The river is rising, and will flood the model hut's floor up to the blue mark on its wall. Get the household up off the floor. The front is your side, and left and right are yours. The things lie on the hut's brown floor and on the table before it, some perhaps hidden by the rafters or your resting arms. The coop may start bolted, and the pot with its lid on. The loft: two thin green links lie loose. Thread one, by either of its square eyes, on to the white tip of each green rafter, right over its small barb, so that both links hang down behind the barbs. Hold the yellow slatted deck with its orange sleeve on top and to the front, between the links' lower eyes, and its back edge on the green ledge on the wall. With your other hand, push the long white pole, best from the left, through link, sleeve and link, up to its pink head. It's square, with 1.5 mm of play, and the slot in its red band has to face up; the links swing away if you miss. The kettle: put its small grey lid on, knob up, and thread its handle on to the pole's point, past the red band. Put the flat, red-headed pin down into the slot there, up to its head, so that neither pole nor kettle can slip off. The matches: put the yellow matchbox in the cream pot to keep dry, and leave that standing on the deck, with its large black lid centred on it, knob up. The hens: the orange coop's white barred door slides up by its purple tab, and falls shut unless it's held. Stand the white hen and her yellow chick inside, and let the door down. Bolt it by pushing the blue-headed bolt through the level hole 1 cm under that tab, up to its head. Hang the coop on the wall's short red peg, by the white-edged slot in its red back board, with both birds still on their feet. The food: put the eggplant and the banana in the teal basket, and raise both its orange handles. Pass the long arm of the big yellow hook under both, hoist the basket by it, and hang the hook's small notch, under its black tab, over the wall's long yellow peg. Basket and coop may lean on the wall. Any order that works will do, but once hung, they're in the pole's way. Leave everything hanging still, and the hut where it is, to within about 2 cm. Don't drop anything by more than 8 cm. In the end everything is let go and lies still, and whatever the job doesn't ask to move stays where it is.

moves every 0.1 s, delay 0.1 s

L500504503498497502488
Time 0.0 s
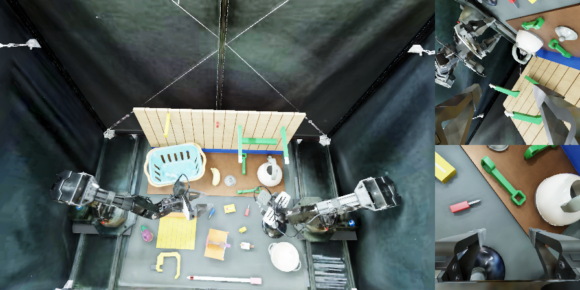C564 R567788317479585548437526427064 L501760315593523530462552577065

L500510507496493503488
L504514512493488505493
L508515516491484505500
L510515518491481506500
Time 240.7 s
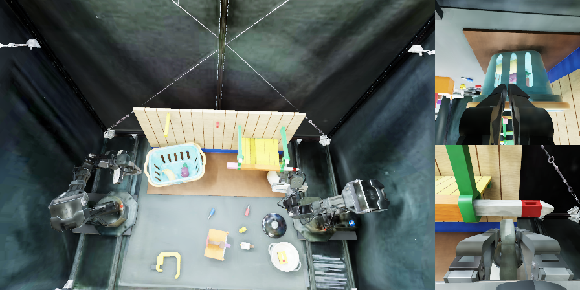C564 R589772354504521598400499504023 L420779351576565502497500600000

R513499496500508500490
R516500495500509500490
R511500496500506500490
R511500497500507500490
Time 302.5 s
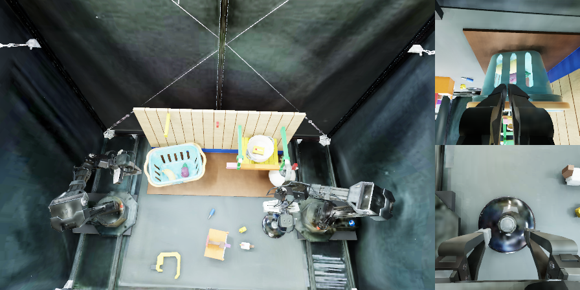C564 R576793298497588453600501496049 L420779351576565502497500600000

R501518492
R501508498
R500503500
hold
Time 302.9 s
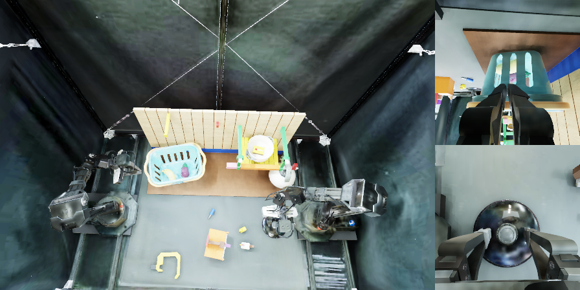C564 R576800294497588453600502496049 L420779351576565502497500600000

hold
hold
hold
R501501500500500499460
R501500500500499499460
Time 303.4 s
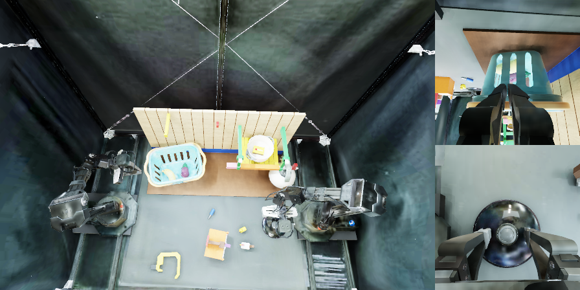C564 R576801294497588453600501496042 L420779351576565502497500600000

R500500501500500500464
R499500501500500500475
R499500501500500500475
R499500501500500500475
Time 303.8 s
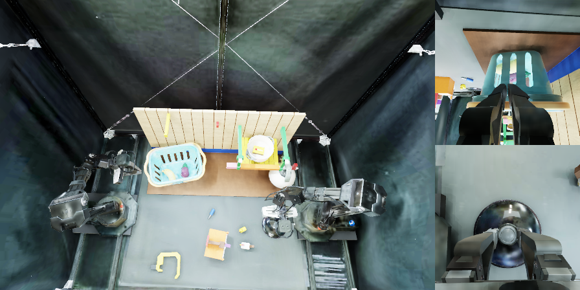C564 R576801294497588453600501496026 L420779351576565502497500600000

R500494500
R500488501
R498486501
R496484502
R496482502
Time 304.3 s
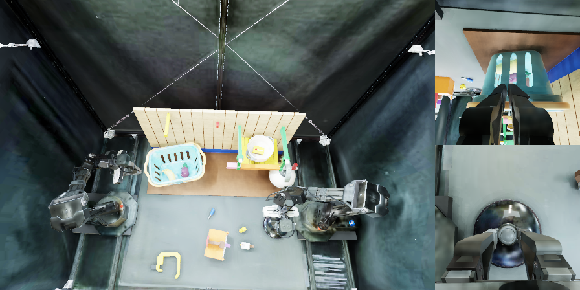C564 R578798294499588452600499497026 L420779351576565502497500600000

R496483502
R495489502
R495494502
R496496502
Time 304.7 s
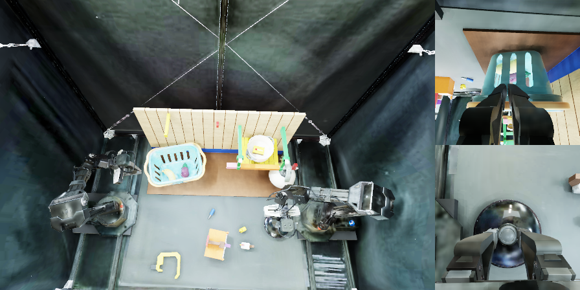C564 R578794294499588452600499497026 L420779351576565502497500600000

R496496502
R495496502
R496498501
R498499501
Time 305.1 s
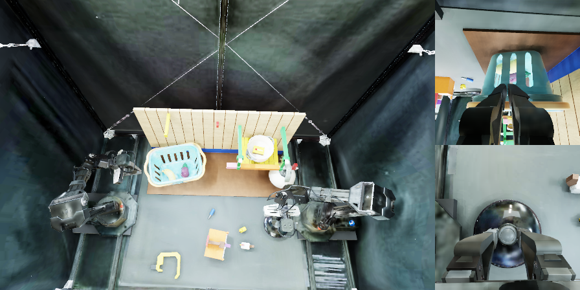C564 R577793294499588453600500497026 L420779351576565502497500600000

hold
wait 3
R498499501
R493495505500504500490
R487489510501507499490
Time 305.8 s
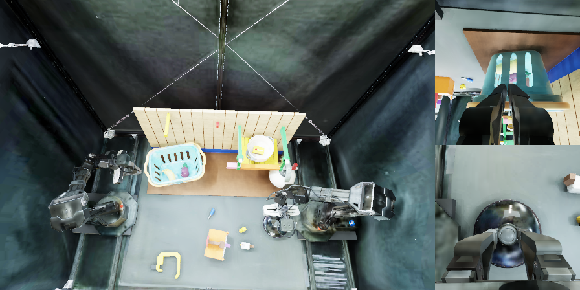C564 R576793294497588453600501496026 L420779351576565502497500600000

R480482516502511498490
R475476520502514498490
R471469526502517498490
R469464531503520497490
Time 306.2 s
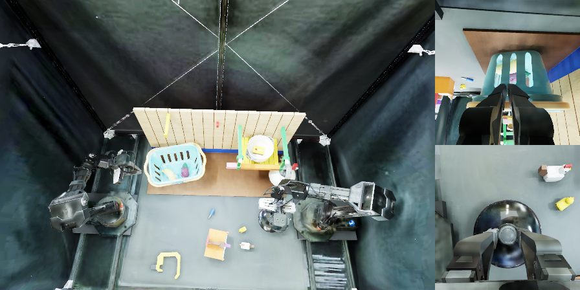C564 R569786300492589456598499481026 L420779351576565502497500600000

R468458535503522496490
R469454539504524496490
R472449542504526497490
R476446543504528497490
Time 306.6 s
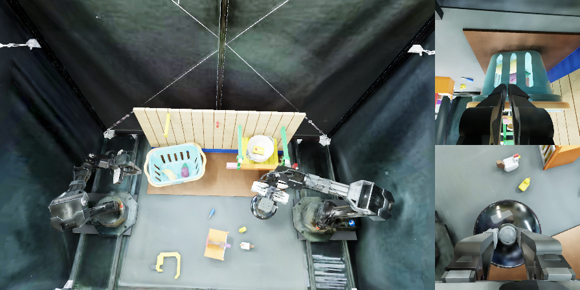C564 R558771313485592463588496453026 L420779351576565502497500600000

R481443544505529498490
R486442543505529498490
R491442542504530498490
R496443540504529499490
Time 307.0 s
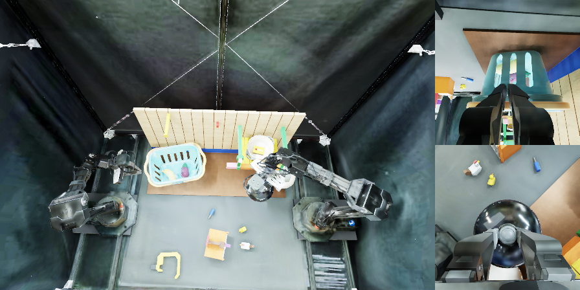C564 R552751327477594475564496423026 L420779351576565502497500600000

R500446537504529500490
R503450533504527500490
R505454528503525500490
R506460524503522501490
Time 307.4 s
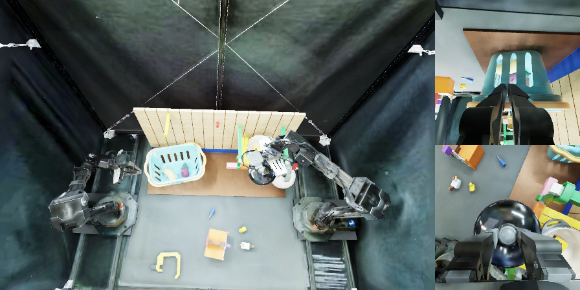C564 R553732339472595488532498405026 L420779351576565502497500600000

R507467519503518501490
R506475515502514501490
R503484510501508501490
R501491506501504501490
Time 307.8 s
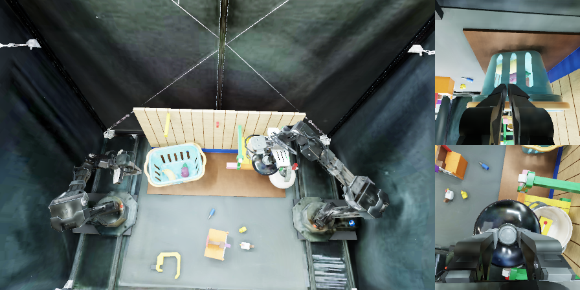C564 R555722345470595496512500401026 L420779351576565502497500600000

R500496504
R500498503
R500499503
R500498502
R500499503
R500498502
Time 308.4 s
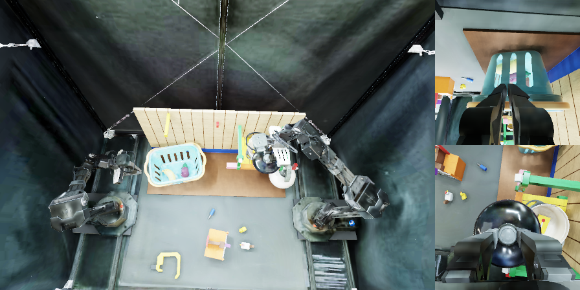C564 R556720345470595497510500400026 L420779351576565502497500600000

hold
hold
R498502506501504502490
R496509519502515504490
R496517536502529507490
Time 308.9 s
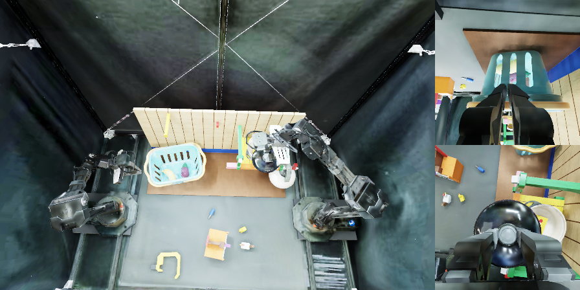C564 R555720347468595500505501400026 L420779351576565502497500600000

R499523548503539509490
R504524552504541511490
R506520546504535511490
R507514532503524508490
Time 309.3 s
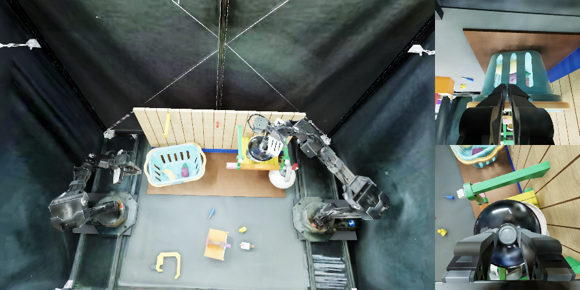C564 R554727361462591517465502406026 L420779351576565502497500600000

R505507514502511504490
R503503503501504501490
R502501498
R502501497
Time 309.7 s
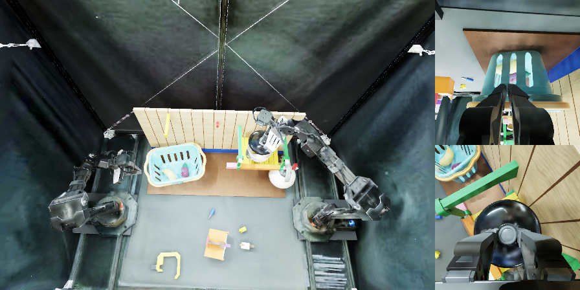C564 R556730370460588527446502416026 L420779351576565502497500600000

R501501497
R502501497
R501500498
R500500498
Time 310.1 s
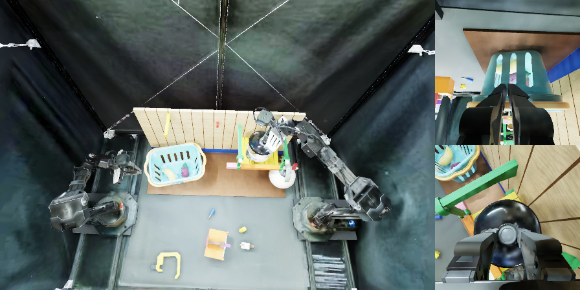C564 R556730369460588528446502416026 L420779351576565502497500600000

hold
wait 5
R500502499
R500504500
R499506500
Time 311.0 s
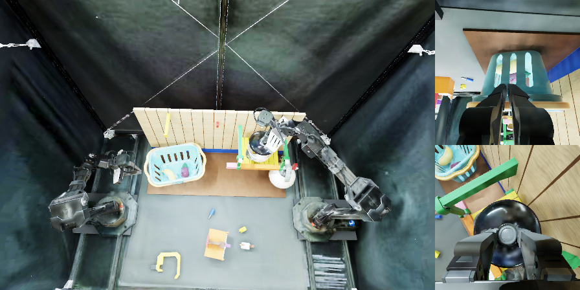C564 R556731369461588528446502416026 L420779351576565502497500600000

R499506500
R499505500
R499505499
R499503499
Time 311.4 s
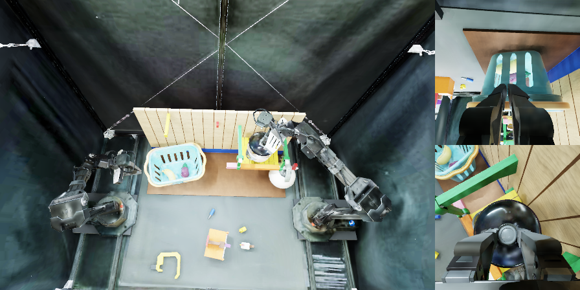C564 R556733369461588528445502416026 L420779351576565502497500600000

R499503499
R499504499
R499504499
R499505499
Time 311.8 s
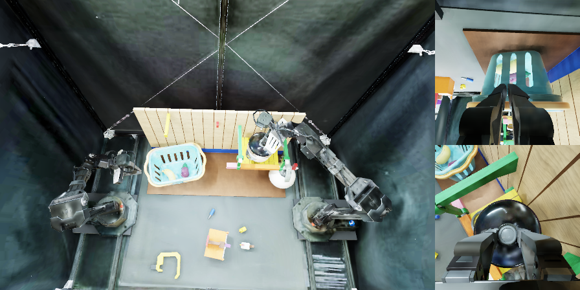C564 R556734369461588528445502416026 L420779351576565502497500600000

R499505499
R499505500
R499504499
R499503499
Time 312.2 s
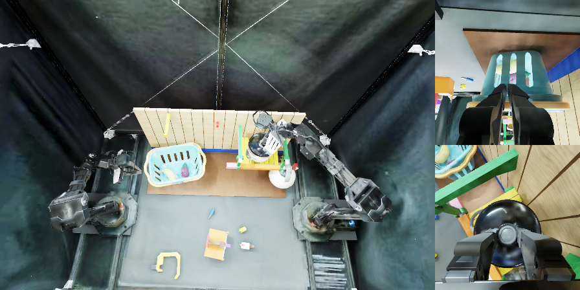C564 R556736369461588528445502417026 L420779351576565502497500600000

R499501499
hold
hold
hold
R499501499
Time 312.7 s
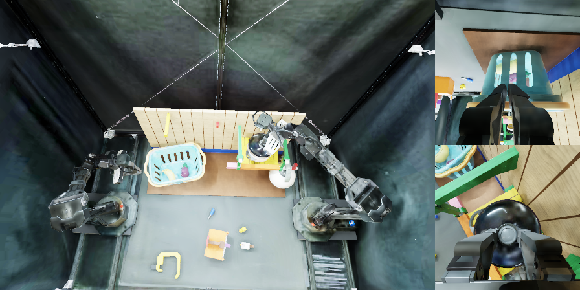C564 R556736369461588528445502416026 L420779351576565502497500600000

R499504499
R498504499
R499504499
R499504499
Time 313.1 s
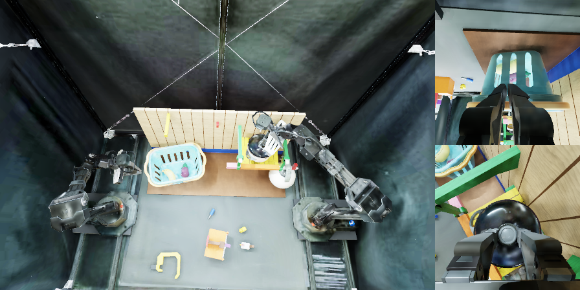C564 R556737369460588528446502416026 L420779351576565502497500600000

R500504500
R500505499
R500505499501500500490
R499505499
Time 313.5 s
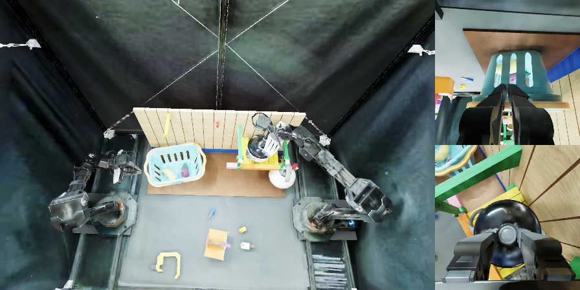C564 R556738369460588528446502416026 L420779351576565502497500600000

R500504500
R500502501
R500502500
hold
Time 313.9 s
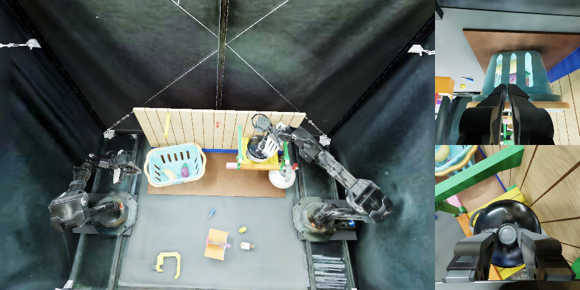C564 R556739368460587528446503416026 L420779351576565502497500600000

R501502501
R501502501
R500502500
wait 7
R500501500500501500520
R500501500500500499520
R500501500500500499516
hold
hold
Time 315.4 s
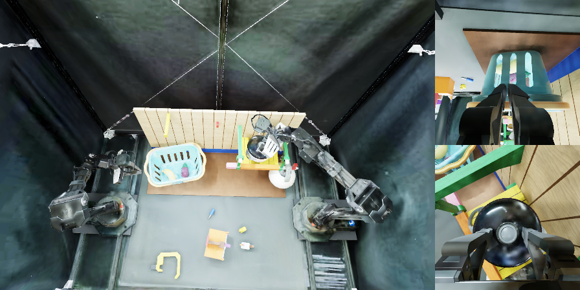C564 R556740368461588529446503416044 L420779351576565502497500600000

R500498501
R499498502
R500492501
R500486501
R500482502
R499480502
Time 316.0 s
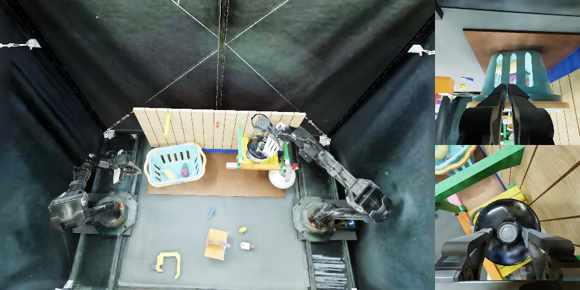C564 R556738368461588528446503416044 L420779351576565502497500600000

R500480502
R500486502501500501460
R500492502501500501460
R499496501500500501470
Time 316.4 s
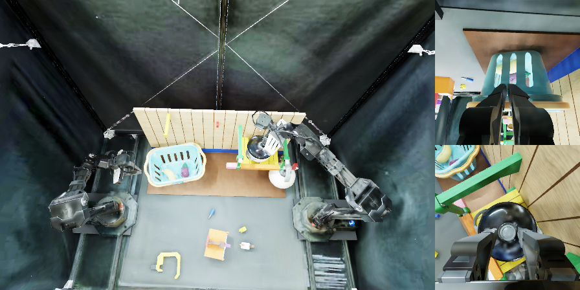C564 R556733368461588528446503416020 L420779351576565502497500600000

R500496502501501501489
R500496502
R500495502
R500496501
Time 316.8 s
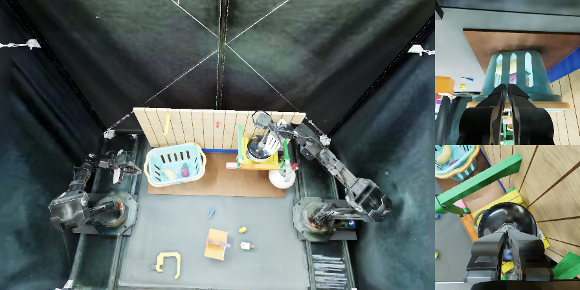C564 R556733368461588528446503416000 L420779351576565502497500600000

R500497501
hold
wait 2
R499495501
R497488503502499501500
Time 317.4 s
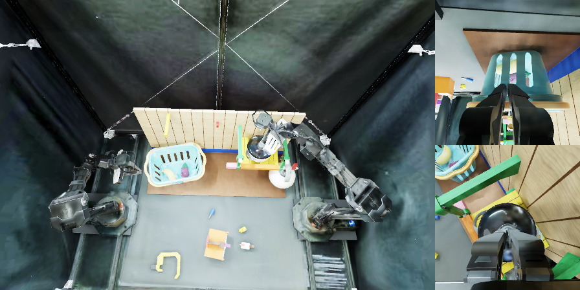C564 R556733368461587529445503416000 L420779351576565502497500600000

R496487504
R497493502
hold
R499503500
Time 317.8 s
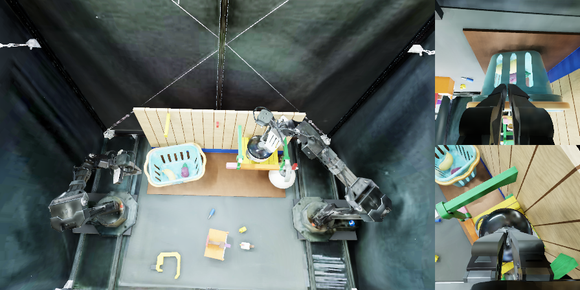C564 R555728369459586531445504416000 L420779351576565502497500600000

R499503501
R499503501
R499502500
hold
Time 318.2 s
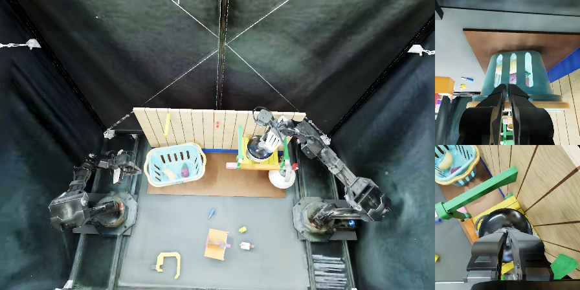C564 R555728370460586530445504416000 L420779351576565502497500600000

hold
R493500500503498499500
R476499501509494497500
R452495499517488497500
R432490492524484498500
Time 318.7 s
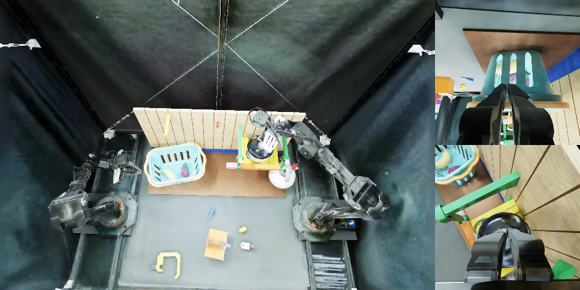C564 R550728371461585535450512414000 L420779351576565502497500600000

R422485483526481500500
R425483476524482501500
R447485480517487502500
R474490490509494502500
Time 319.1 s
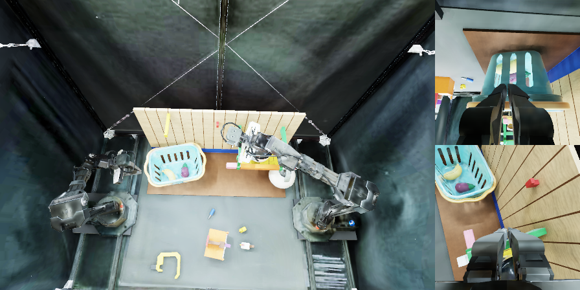C564 R527725366454576547468535412000 L420779351576565502497500600000

R493494500504499502500
R500496503
R500497502
R501498501
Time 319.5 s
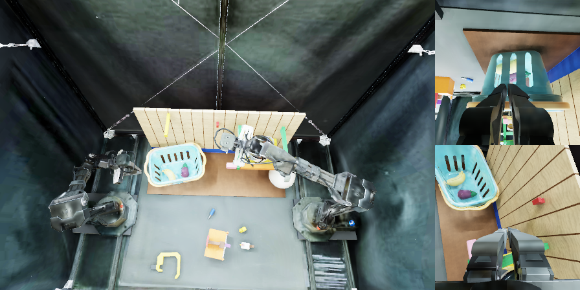C564 R520723363450571549474542413000 L420779351576565502497500600000

R501498501
R502498501
hold
hold
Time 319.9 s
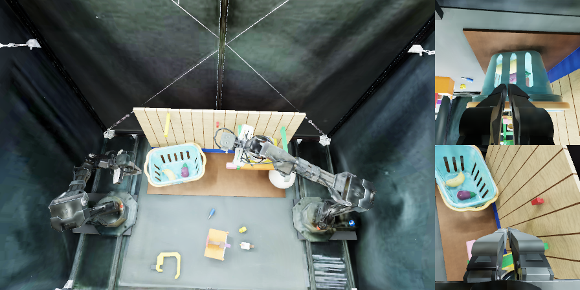C564 R520723363450571550473542413000 L420779351576565502497500600000

hold
hold
hold
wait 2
R499505500500500498500
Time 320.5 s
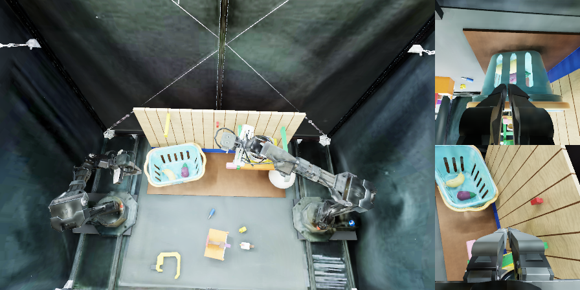C564 R520723363450571550472542413000 L420779351576565502497500600000

R494516497503500496500
R488533493507499491500
R480549485512495487500
R475558477516491485500
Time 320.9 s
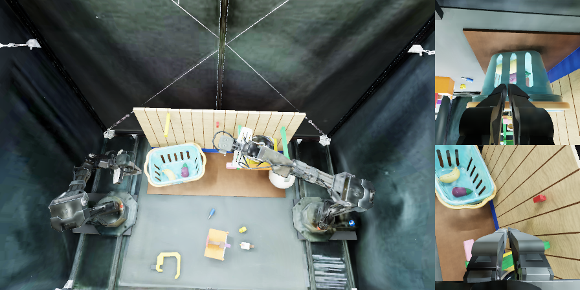C564 R520726363453570553472546415000 L420779351576565502497500600000

R474560471518488486500
R474557467519486486500
R476551465518484488500
R481541468515485491500
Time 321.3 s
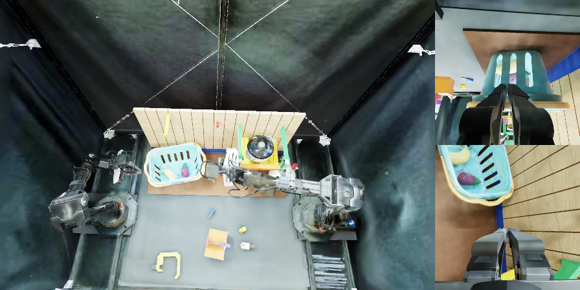C564 R510747353457565562492566426000 L420779351576565502497500600000

R488528477510489494500
R494516489505494496500
R498509497502498497500
R499506500
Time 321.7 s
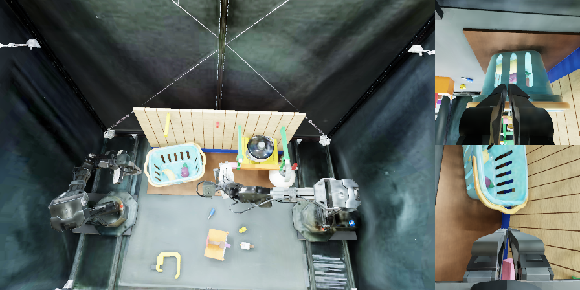C564 R506754345452561564505574433000 L420779351576565502497500600000

R499506500
R500506500
R500506500
R500504500
R500503500
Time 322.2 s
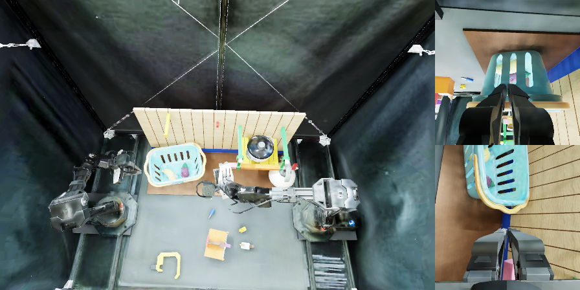C564 R506755346453561564505574433000 L420779351576565502497500600000

hold
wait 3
R500501501
R500504505503500499500
R499507511506501499500
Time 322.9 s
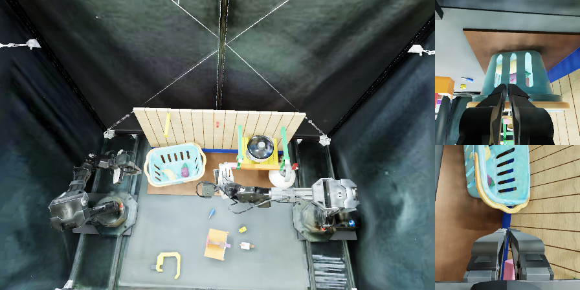C564 R506756346454561564506575434000 L420779351576565502497500600000

R499513517509501498500
R498516520512500498500
R498518523514499498500
R497520524514497498500
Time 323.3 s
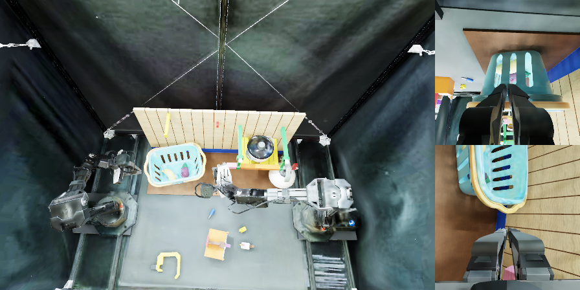C564 R505761350455554571507582443000 L420779351576565502497500600000

R497521523514496497500
R496523520514494497500
R495523516512493497500
R495523512511492497500
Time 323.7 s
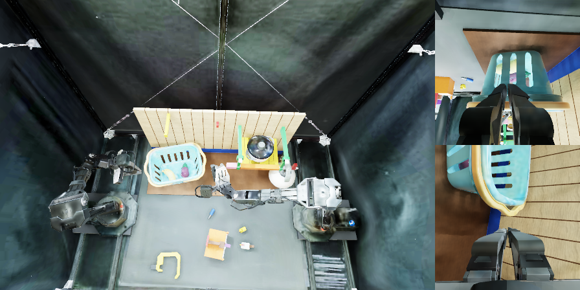C564 R503769356451543576513589457000 L420779351576565502497500600000

R496522510509493497500
R497519507507493497500
R499516506505495498500
R501511505503497498500
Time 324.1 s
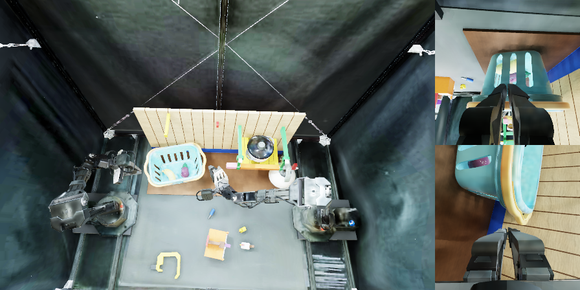C564 R500776358446538575519592467000 L420779351576565502497500600000

R502504505
R504501505
R504500506
R504500505
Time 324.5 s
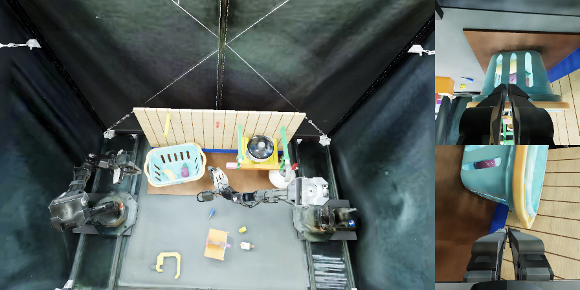C564 R500778358443537574522593470000 L420779351576565502497500600000

R504500505
R503499504
R502499503
R502499501
